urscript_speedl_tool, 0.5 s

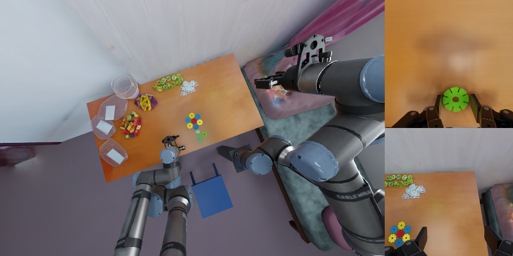R 287 459 244, -17 87 47, 95 1 32, 88. L -118 878 -73, 0 100 0, 94 0 35, 48. Camera 890, -1 100 10, 100 1 0

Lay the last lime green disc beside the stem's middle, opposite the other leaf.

speedl(in_tool([0.000, 0.000, 0.000, 0.00, 0.00, 0.00]), a=5) # right
rq_move(0) # right
speedl(in_tool([0.000, 0.000, 0.000, -0.01, 0.00, 0.00]), a=5) # left
rq_move(150) # left
